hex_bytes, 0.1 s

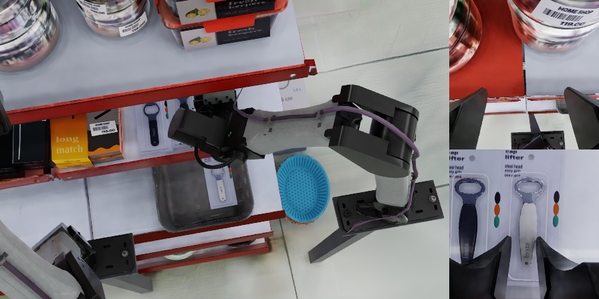R -18 1091 406, -12 65 75, 99 0 16, 28. L -352 697 282, -14 53 84, 99 2 15, 87. Camera 1430, 0 96 29, 100 0 0

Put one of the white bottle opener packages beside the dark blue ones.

8577E77A782881482EA98800800800800800800000
